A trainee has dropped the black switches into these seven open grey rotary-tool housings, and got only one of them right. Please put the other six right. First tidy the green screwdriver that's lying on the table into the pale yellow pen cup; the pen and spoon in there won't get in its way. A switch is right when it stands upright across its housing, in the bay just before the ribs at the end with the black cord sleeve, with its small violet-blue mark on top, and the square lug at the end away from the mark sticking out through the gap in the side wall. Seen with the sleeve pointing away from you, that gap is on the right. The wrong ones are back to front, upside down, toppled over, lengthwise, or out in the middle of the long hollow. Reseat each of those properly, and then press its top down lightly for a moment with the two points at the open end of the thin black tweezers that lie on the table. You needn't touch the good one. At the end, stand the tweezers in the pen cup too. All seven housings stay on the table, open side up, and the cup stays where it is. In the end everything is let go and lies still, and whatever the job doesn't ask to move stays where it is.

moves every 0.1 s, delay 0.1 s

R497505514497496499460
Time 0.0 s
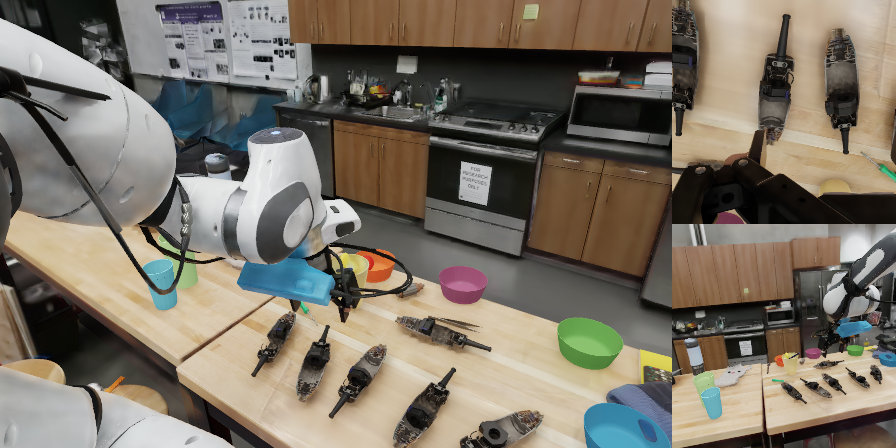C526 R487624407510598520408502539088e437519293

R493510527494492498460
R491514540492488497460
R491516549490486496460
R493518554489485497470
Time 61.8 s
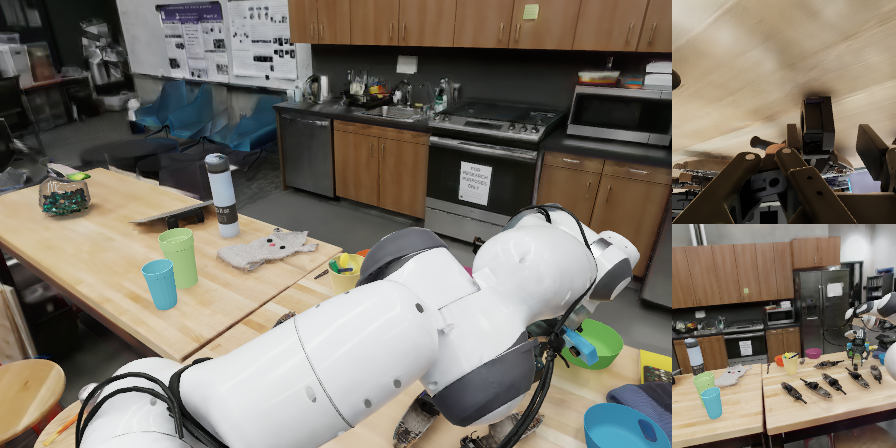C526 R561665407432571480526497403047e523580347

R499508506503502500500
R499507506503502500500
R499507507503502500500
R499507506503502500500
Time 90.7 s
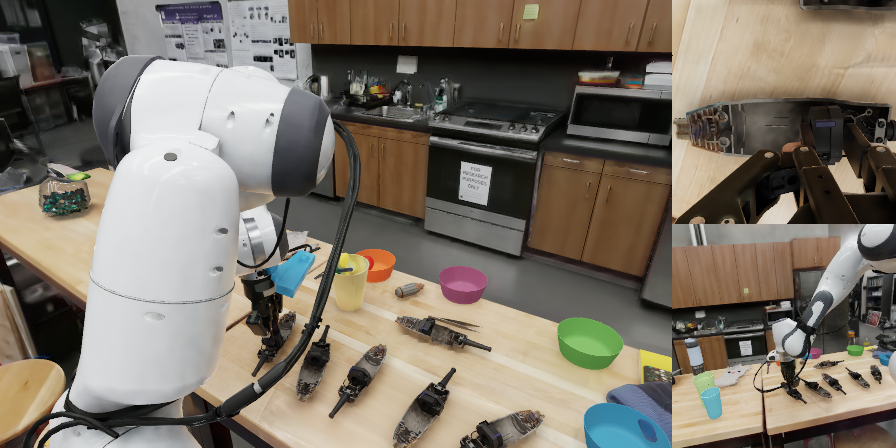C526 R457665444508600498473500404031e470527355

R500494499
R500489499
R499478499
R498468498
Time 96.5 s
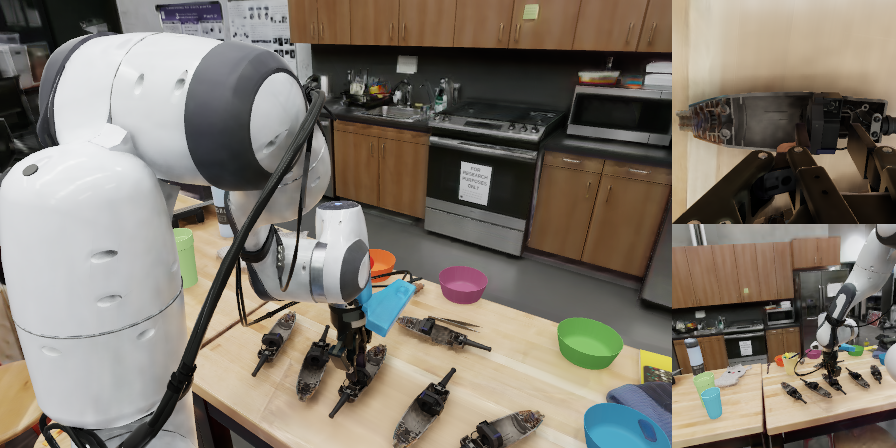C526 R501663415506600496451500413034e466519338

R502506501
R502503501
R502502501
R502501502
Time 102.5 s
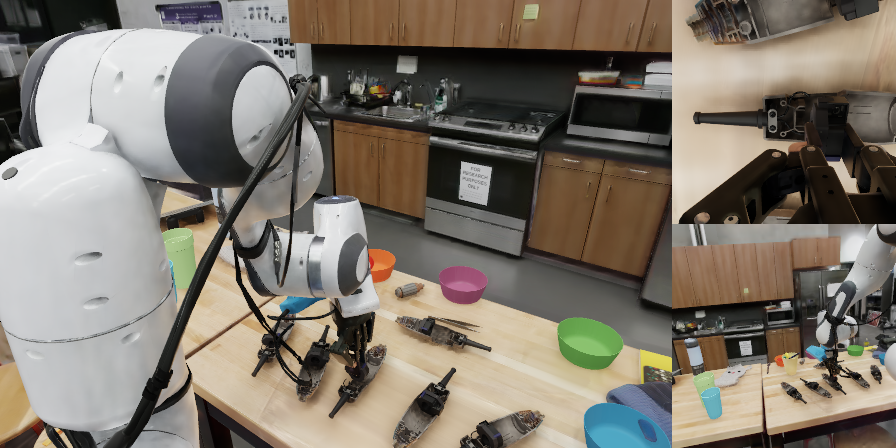C526 R502661414507600495551501586021e464518337

hold
R500502500
R500505500
R500508500
R500510500
R500510500
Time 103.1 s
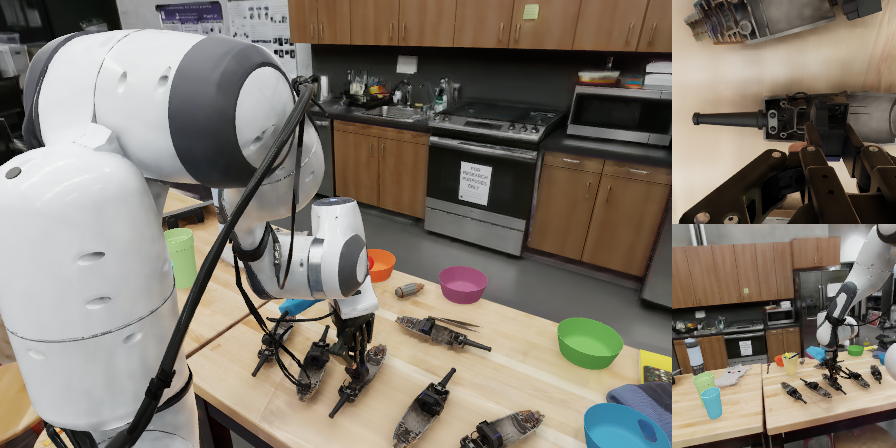C526 R502661414508600495551500586021e464518337

R501510501
R501509501
R502509501
R502507501
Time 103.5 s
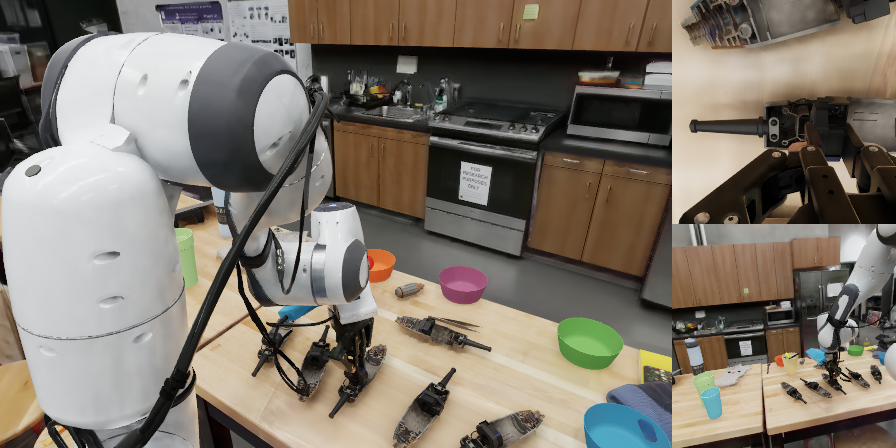C526 R502664414508600495551500586021e467519338

R502505501
R502503501
R502501502
R502501502
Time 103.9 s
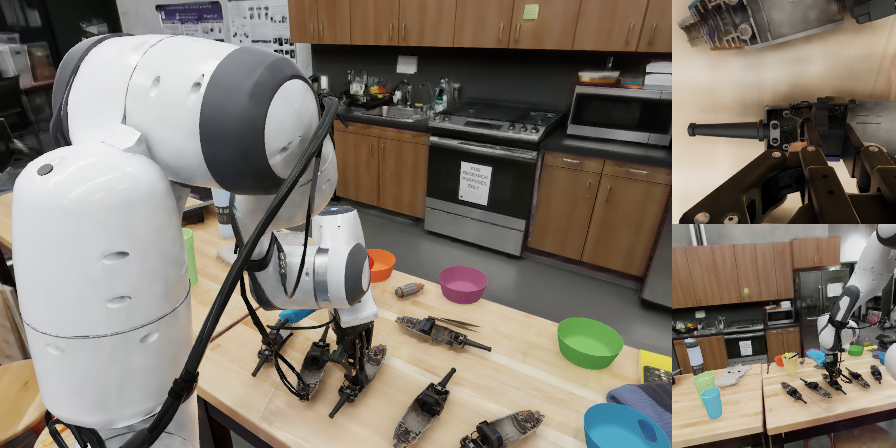C526 R502665414508600495551500586021e468520338

R501501502
R500501502
R500500503
R500500502
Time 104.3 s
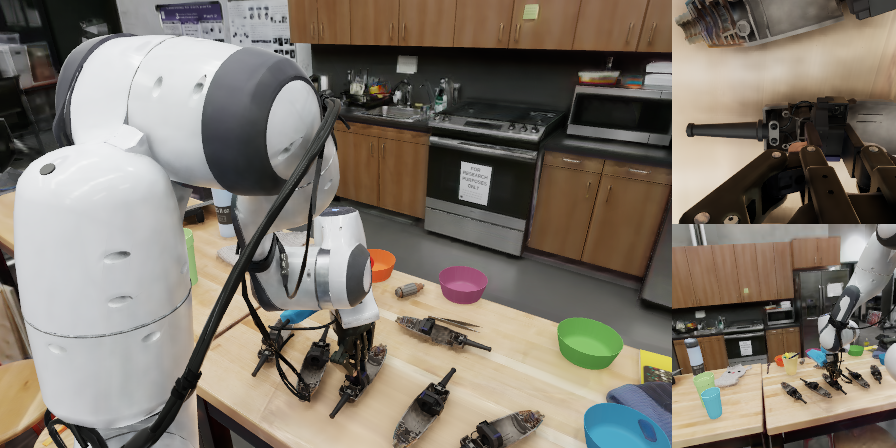C526 R502665414508600495551500586021e469520338

hold
hold
hold
hold
R500499500500500500514
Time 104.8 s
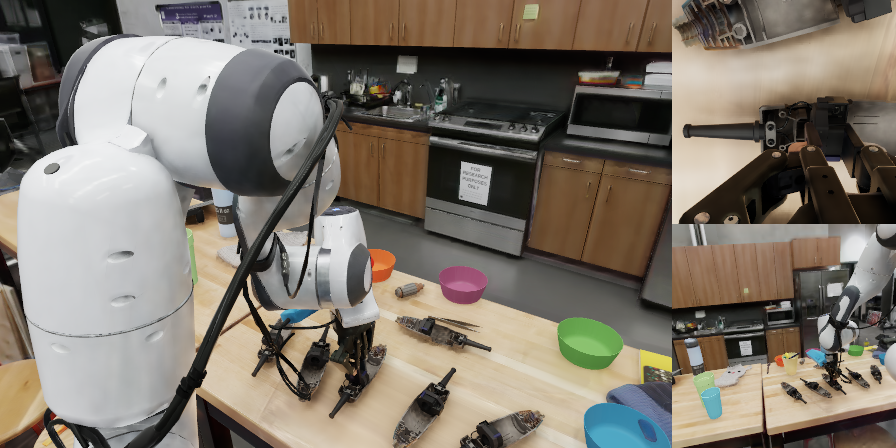C526 R502665415507600495551500586021e469520338

R500499500500500500514
R500499500500500500514
R500499499500500500506
R499494499
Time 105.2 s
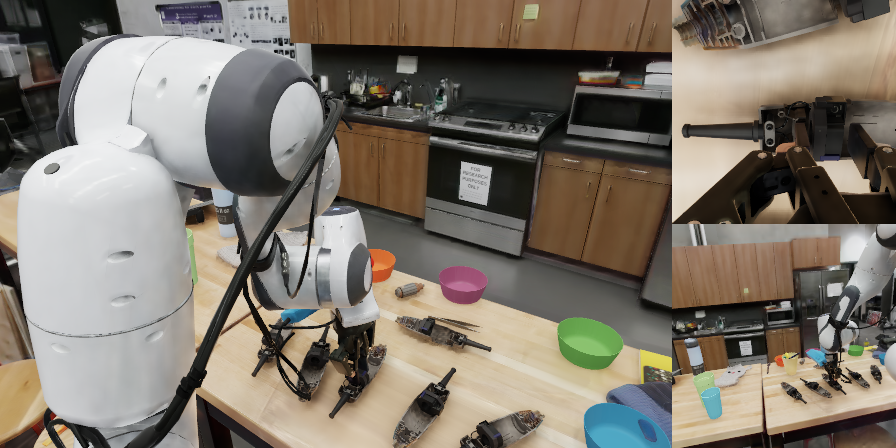C526 R502665415507600496551500586035e469520338

R499489499
R498479499
R498469499
R502462500500504499500
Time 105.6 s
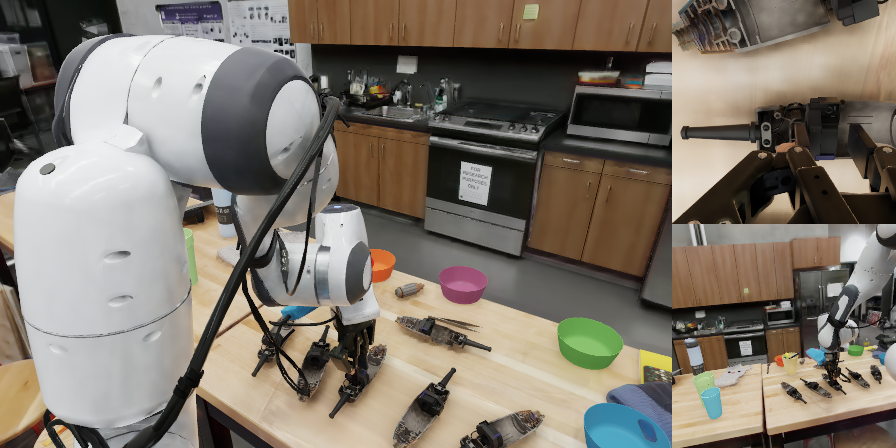C526 R502664416506600497552500585035e468519338

R508460502501509498500
R513469505502515497500
R516480507504519498500
R518490509505523499500
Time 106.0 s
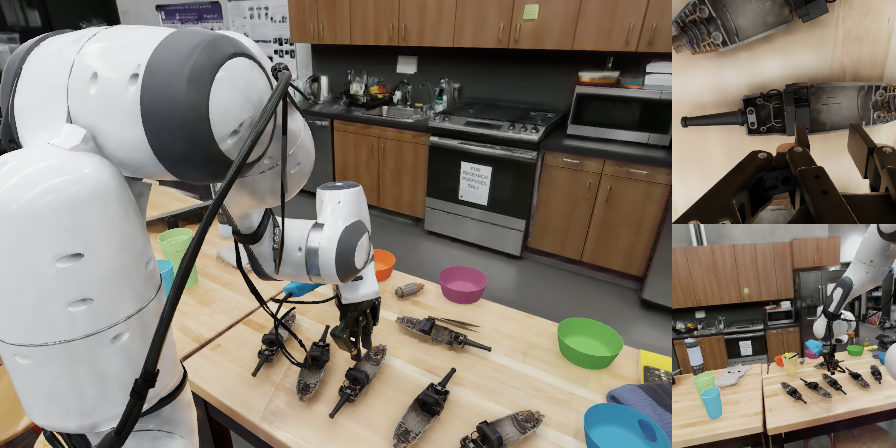C526 R505654419508600499560496580035e461518336

R519495510506525500500
R521498514506526500500
R522500517507526500500
R522502520508526501500
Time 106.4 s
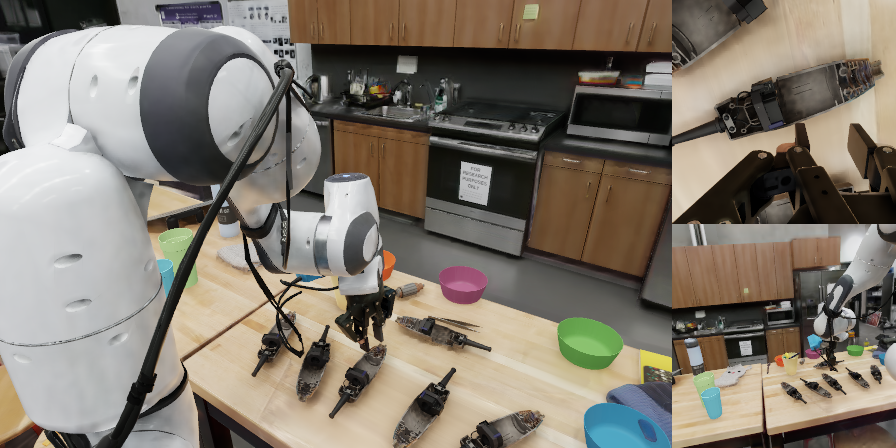C526 R510651422510599502578491562035e462518336

R523503521509525501500
R523502521509525502500
R522502521509525502500
R522501522509525502500
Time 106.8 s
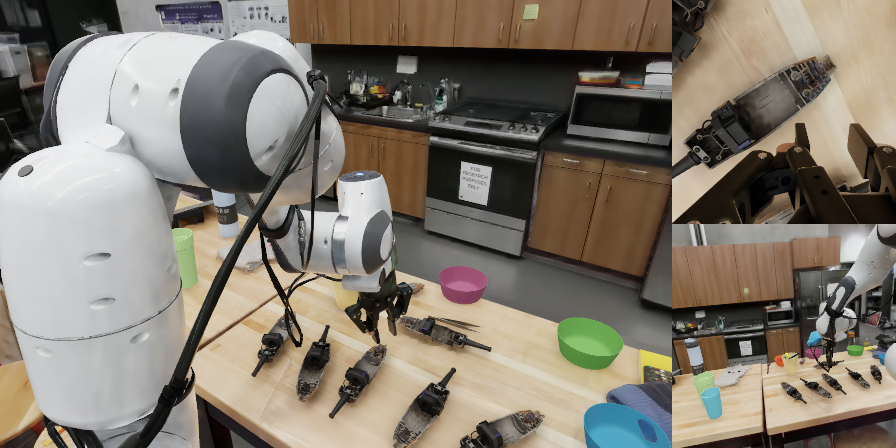C526 R517651427512599507591487539035e468519337

R521501523509525502500
R520501524509525502500
R520501524509525503500
R520501524510525503500
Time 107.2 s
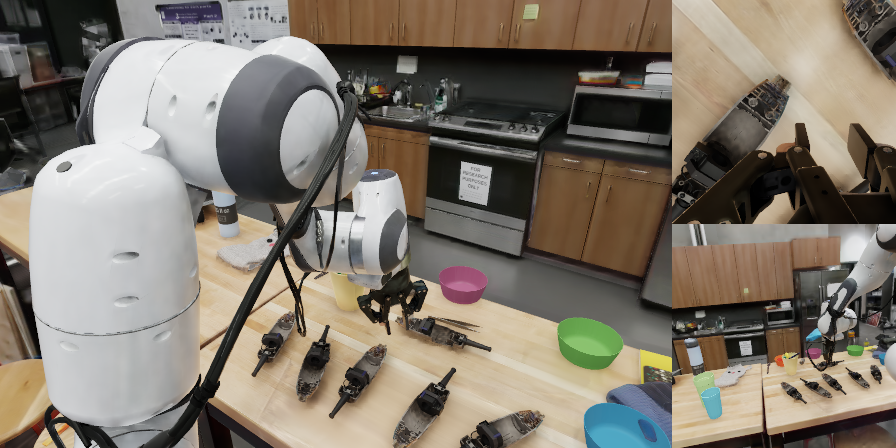C526 R524651432513598512598486513035e473521339

R520501524510525503500e508508515
R520501523510525503500e497507522
R519500524510525504500
R517498525510525504500
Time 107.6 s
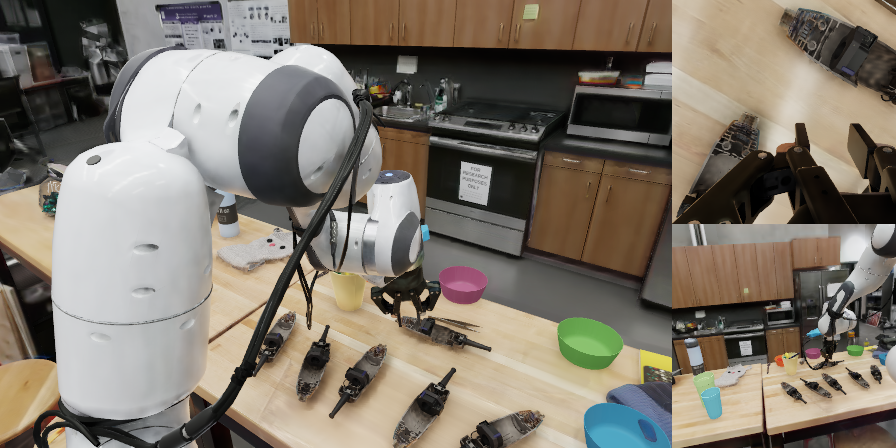C526 R531651437514598517598488487035e475523343

R517497526510525504500
R519499526511525504500
R519501524510524504500
R517503519508519503500
